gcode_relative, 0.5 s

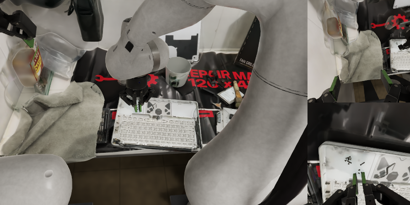R 406 -36 31, -18 -2 -98, 17 -98 -1, 12. L 345 269 371, 43 -1 -90, -2 -100 0, 87. Camera -125 -5 694, 64 -11 -76, -10 -99 6

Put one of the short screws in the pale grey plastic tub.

T1 G91 G1 X0.4 Y0.6 Z-2.9 A-0.2 B-0.6 C0.1 S0.0
